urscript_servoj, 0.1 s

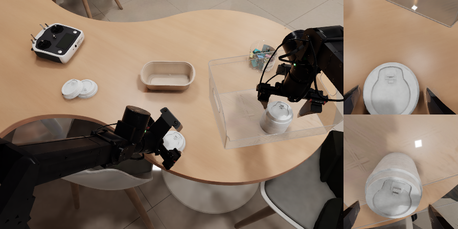R joints 4 120 111 -78 -1 19, 418 -278 99, 1 0 -100, -28 -96 0, 87. L joints -31 104 54 2 16 20, 365 41 19, 39 -56 -73, -82 -58 0, 87. Camera 2 2 699, 56 4 -83, 1 -100 -5
servoj([0.0704, 2.0881, 1.9459, -1.3688, -0.0130, 0.3287]) # right
rq_move(1) # right
servoj([-0.5463, 1.8114, 0.9424, 0.0422, 0.2809, 0.3488]) # left
rq_move(2) # left

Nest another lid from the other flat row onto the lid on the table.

servoj([0.0728, 1.9903, 1.8856, -1.4093, -0.0138, 0.3287]) # right
rq_move(0) # right
servoj([-0.4847, 1.7475, 0.9877, -0.0713, 0.3250, 0.3829]) # left
rq_move(0) # left
